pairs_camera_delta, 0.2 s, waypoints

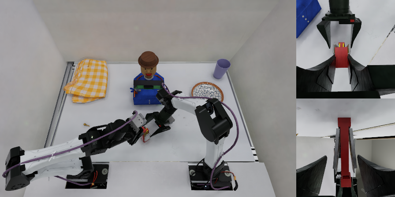R 2 166 898, -56 73 39, 59 69 -43, 69. L -36 154 806, 70 -18 70, 60 68 -42, 27. Camera 935, -2 -53 -85

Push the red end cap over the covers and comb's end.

R: position x=+0 y=+12 z=+4 rotation rx=-0.6 ry=+0.4 rz=+0.2 grip=+1 | L: position x=+0 y=+0 z=+0 grip=-27
